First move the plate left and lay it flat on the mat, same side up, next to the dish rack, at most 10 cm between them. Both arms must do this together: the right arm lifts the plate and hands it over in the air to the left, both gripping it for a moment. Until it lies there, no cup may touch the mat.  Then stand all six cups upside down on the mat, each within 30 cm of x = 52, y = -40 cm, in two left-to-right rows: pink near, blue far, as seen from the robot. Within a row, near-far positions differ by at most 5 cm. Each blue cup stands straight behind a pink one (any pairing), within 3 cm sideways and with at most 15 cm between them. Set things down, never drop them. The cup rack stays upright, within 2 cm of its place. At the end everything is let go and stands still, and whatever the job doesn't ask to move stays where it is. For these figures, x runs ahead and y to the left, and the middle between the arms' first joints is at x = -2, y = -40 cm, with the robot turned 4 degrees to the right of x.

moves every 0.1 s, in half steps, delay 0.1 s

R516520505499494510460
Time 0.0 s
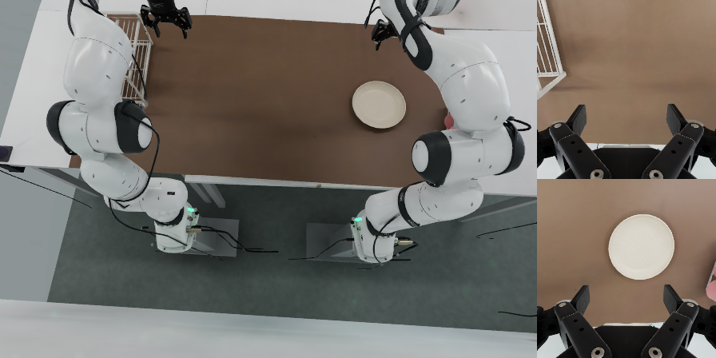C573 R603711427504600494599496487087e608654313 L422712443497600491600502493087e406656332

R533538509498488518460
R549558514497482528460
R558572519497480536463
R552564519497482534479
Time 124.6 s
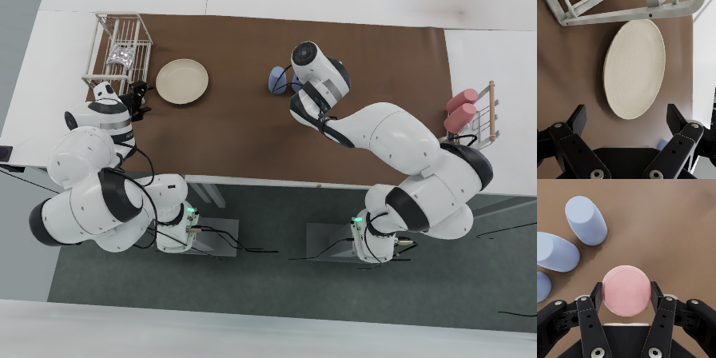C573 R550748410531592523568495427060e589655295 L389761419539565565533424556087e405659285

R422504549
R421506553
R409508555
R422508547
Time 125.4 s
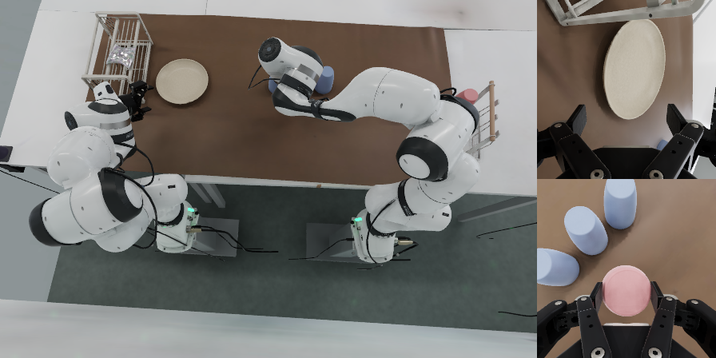C573 R529750416532592523569494428060e596658325 L389761419539565565533424556087e405659285

R428538543
R440550544
R448556543504504500490
R451554539504504500490
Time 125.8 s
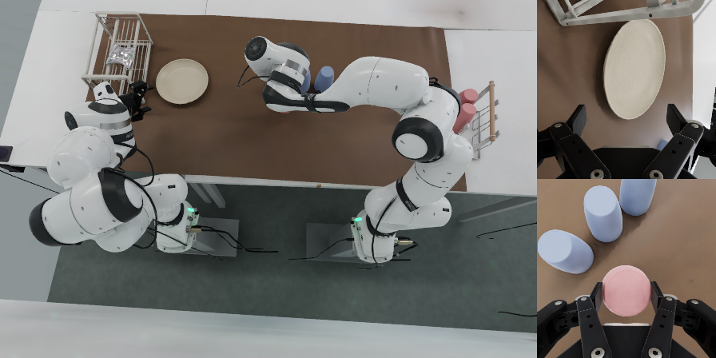C573 R519755418531593522569494428060e595663337 L389761419539565565533424556087e405659285

R463540536504506498490
R477536532506506497490
R485534532506506497490
R491534529508504499490
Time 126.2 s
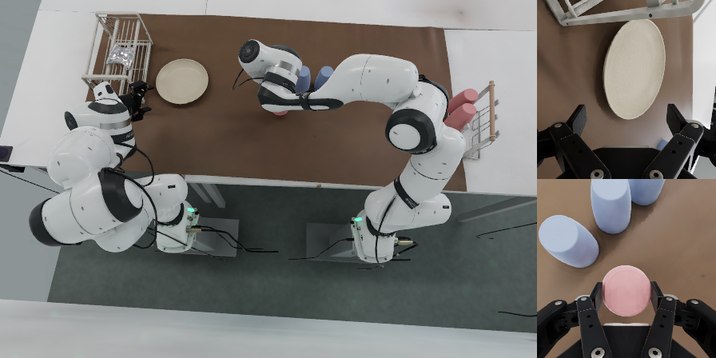C573 R515760419531593520569493428060e593667343 L389761419539565565533424556087e405659285

R493534529508504499490
R490534527508504499490
R488530527508504499490
R488532525508502499490
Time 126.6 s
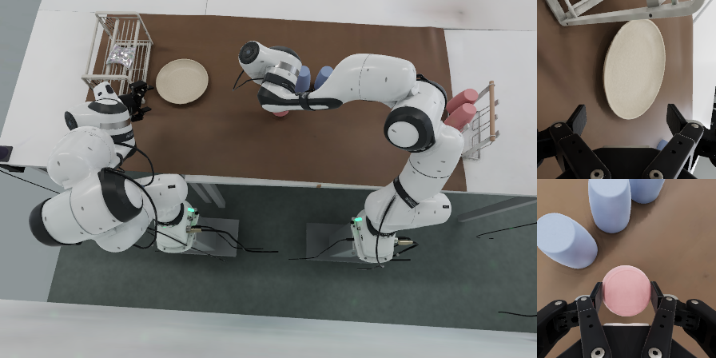C573 R515763419531593520568492427060e592668345 L389761419539565565533424556087e405659285

R486534525510502499490
R486534527510502501490
R488530525510502501490
R488526525508502501490
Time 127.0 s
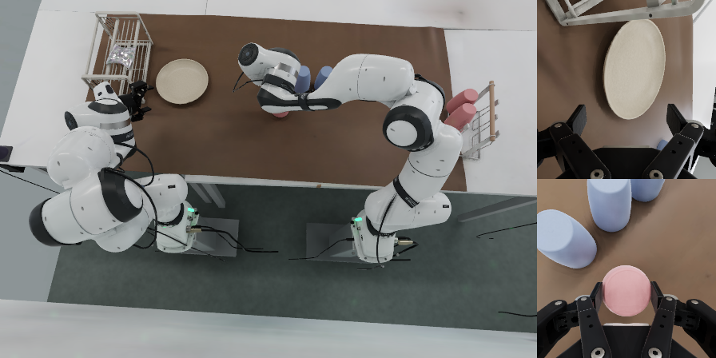C573 R515765419532593519568492427060e592669346 L389761419539565565533424556087e405659285

R490522525510502501490
R488520525510502501490
R488520525510502501490
R490520521506502499490
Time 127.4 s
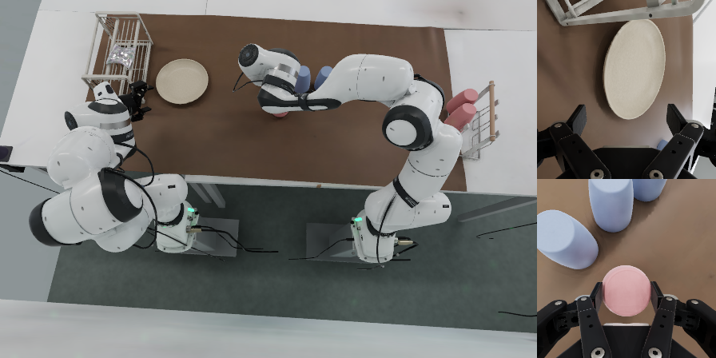C573 R515765421532593521568493427060e592669346 L389761419539565565533424556087e405659285

R493514513
R495506509
R495496509
R499496506
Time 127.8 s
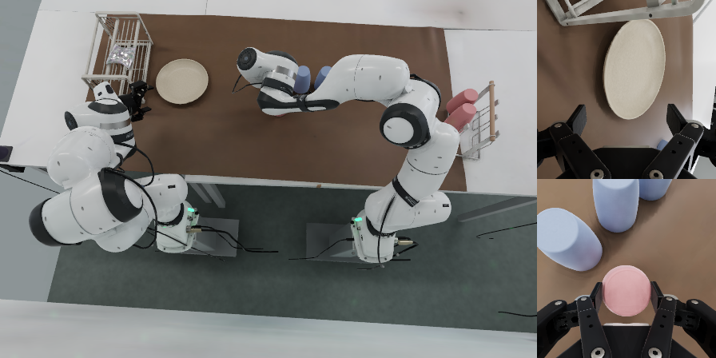C573 R514768422532592523567495426060e591671348 L389761419539565565533424556087e405659285

R500496504
hold
hold
R502498498
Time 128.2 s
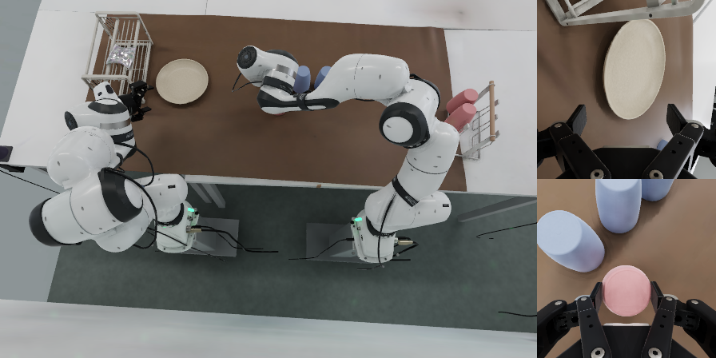C573 R513768423532592523567495426060e591671349 L389761419539565565533424556087e405659285

R502498496
R504498498
R504498498
R504498498
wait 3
R500498500500500500518
